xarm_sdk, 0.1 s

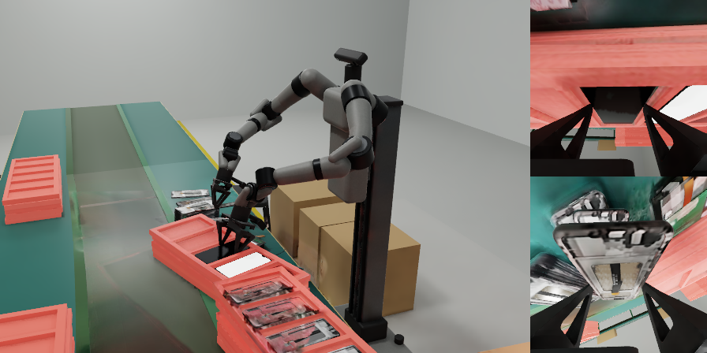R 481 -91 104, 38 20 -90, 17 94 28, 76. L 528 240 100, 39 14 -91, -33 94 0, 80. Camera 929 1630 860, -33 -88 -34, -94 35 0
right.set_servo_cartesian([480.7, -91.0, 104.5, 162.5, 19.2, 164.1])
right.set_gripper_position(716)
left.set_servo_cartesian([528.0, 239.6, 99.9, 179.8, 24.7, -160.9])
left.set_gripper_position(754)

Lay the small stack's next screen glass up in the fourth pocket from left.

right.set_servo_cartesian([479.8, -90.1, 124.0, 154.0, 15.0, 161.5])
right.set_gripper_position(564)
left.set_servo_cartesian([528.4, 240.7, 105.4, 179.9, 24.9, -160.8])
left.set_gripper_position(726)
